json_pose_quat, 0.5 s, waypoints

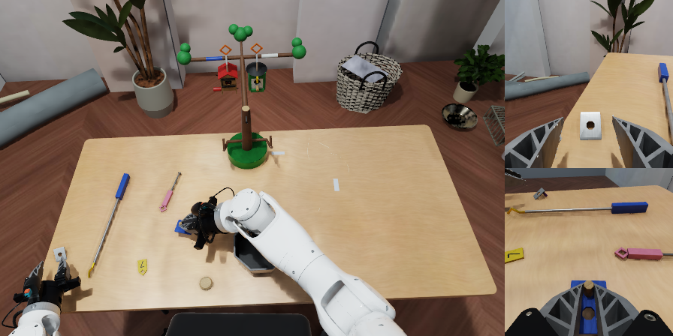R 461 189 47, 16 80 -58, 98 -20 -1, 8. L 355 513 43, 91 27 -32, 29 -96 1, 45. Camera 5 -15 974, 57 1 -82, 1 -100 -1
{"right": {"position": [0.461, 0.189, 0.047], "rotation": [0.294, -0.688, -0.560, -0.354], "gripper": 0.008}, "left": {"position": [0.355, 0.513, 0.043], "rotation": [0.081, -0.804, -0.120, -0.577], "gripper": 0.045}}

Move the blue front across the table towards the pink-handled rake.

{"right": {"position": [0.460, 0.196, 0.031], "rotation": [0.297, -0.682, -0.566, -0.354], "gripper": 0.000}}
